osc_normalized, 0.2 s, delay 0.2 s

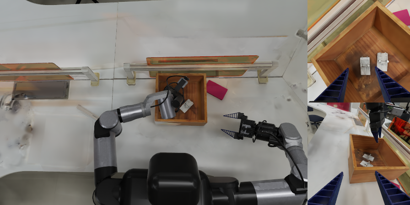R 312 -302 233, 25 91 -34, 96 -17 24, 71. L 494 -63 193, 48 -25 -84, -61 -78 -12, 61. Camera 139 -10 1406, 24 6 -97, 1 -100 -6

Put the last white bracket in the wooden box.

done
